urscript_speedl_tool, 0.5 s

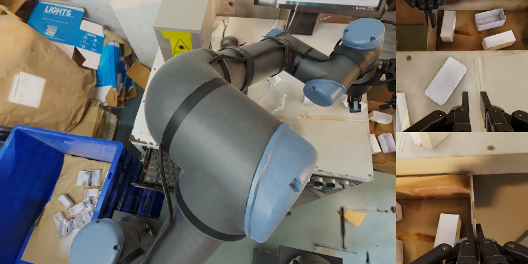R 599 801 425, -71 69 10, 17 4 99, 4. L 428 693 374, 37 93 -6, -19 1 -98, 16. Camera 755, -8 91 40, 100 9 0

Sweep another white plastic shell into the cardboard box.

speedl(in_tool([0.000, 0.000, 0.000, 0.00, 0.00, 0.00]), a=5) # right
rq_move(255) # right
speedl(in_tool([-0.248, -0.094, -0.060, -0.05, -0.81, 0.27]), a=5) # left
rq_move(174) # left
